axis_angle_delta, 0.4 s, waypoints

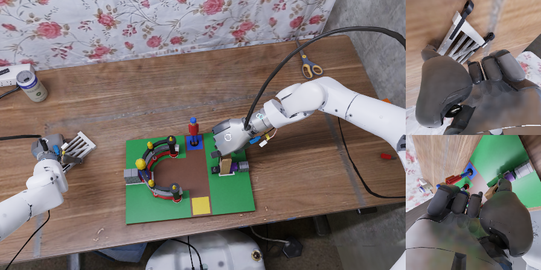R 503 -104 129, 39 -1 -92, -7 -100 -2, 51, tips -73 -135 226, -70 -199 229, -24 -140 128, -9 -151 127, 10 -155 115. L 627 415 14, -1 0 -100, 78 62 -1, 90, tips -81 122 208, -84 230 207, -31 151 116, -11 156 108, 6 158 101. Camera 112 38 1037, 45 -8 -89, -17 -98 0

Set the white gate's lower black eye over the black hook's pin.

right position: 0.0 0.0 0.0; gripper: 5.4; thumb: 0.0 -0.1 0.0
left position: -0.1 0.2 -0.3; rotation: -0.62 -0.58 -0.52 0.1; gripper: 8.9; thumb: 0.0 0.0 0.0; index: 0.0 0.0 0.0; ring: 0.0 0.0 0.0; little: 0.0 0.0 0.0
